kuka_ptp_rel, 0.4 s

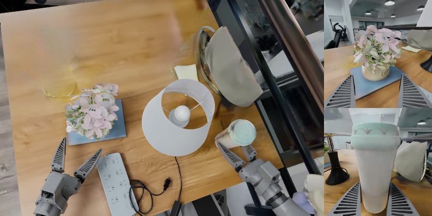R joints -129 -5 -8 -142 -4 -25 3, 467 -123 75, 93 20 -30, 21 -98 1, 76. L joints 96 66 3 -77 -57 -5 -41, 590 411 79, 80 -51 -33, -54 -84 0, 120. Camera 408 293 878, 29 -23 -93, -29 -95 14

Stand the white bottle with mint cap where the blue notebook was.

R: PTP_REL {A1 -6.64, A2 1.36, A3 2.12, A4 -1.32, A5 0.44, A6 5.09, A7 -2.04}
R: GRIP(35.9)
